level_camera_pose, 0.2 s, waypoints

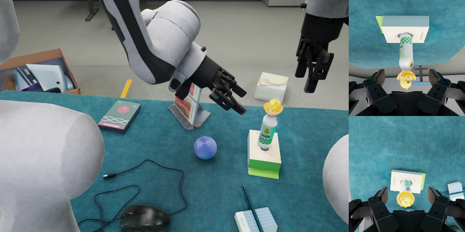R 311 311 575, 0 100 -1, -9 -1 -100, 68. L 178 388 601, 80 58 -15, 19 -1 98, 76. Camera 566, 0 59 81, 100 0 0
R578578394500600499491499400068 L544597400580558485519499598076

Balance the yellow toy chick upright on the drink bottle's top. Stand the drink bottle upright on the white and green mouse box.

L542594400580558484520500598076
